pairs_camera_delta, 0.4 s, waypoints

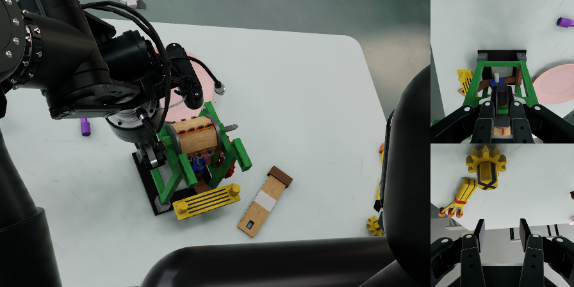R 348 124 948, -37 -42 83, -92 2 -40, 45. L -107 6 768, 2 36 93, -38 -86 34, 16. Camera 857, 27 -45 -85

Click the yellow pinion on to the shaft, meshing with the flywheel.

R: position x=+19 y=+60 z=+1 rotation rx=-2.6 ry=+2.4 rz=-8.3 grip=+1 | L: position x=+0 y=+0 z=+0 rotation rx=+0.0 ry=+0.0 rz=-0.1 grip=-16
